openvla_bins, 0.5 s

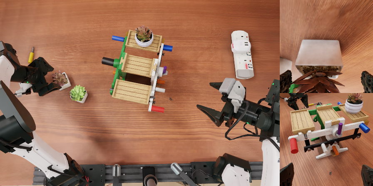R 192 10 669, -77 -34 54, 53 -81 24, 75. L -322 -56 886, 45 4 89, -43 -87 25, 76. Camera 880, -1 -30 -95

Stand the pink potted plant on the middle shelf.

128 128 128 128 128 128 211 133 129 138 128 128 127 213
